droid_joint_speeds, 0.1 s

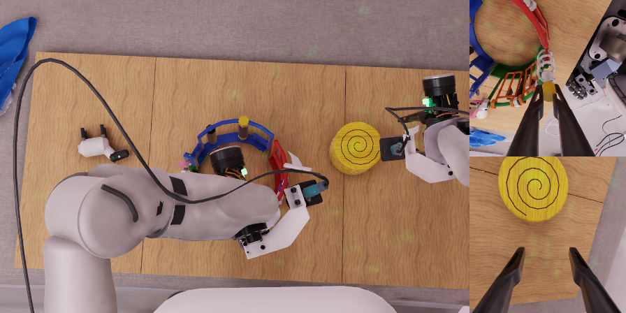R joints -91 -48 128 26 31 31 -12, 333 -223 117, 23 35 -91, 95 11 29, 41. L joints -115 9 -125 -12 -113 12 47, 213 8 171, 0 0 -100, -96 -27 0, 11. Camera 141 26 1058, 18 0 -98, -3 -100 0

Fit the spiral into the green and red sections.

[0.00, 0.00, 0.00, 0.00, 0.00, 0.00, 0.00, 0.00, -0.09, -0.07, -0.15, 0.01, 0.73, -0.94, -0.06, 1.00]
